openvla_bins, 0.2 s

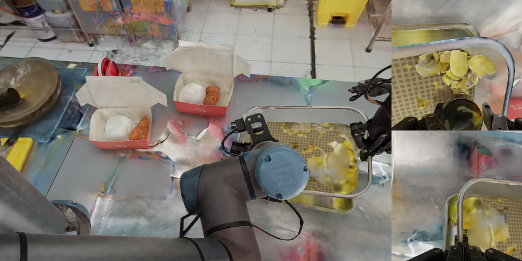R 370 51 628, -2 60 80, -98 -17 10, 4. L 157 47 724, 10 -5 99, -97 -22 9, 56. Camera 769, -9 -54 -83

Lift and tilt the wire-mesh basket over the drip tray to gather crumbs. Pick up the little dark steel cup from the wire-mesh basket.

130 129 132 119 122 133 0 126 135 123 120 123 134 49
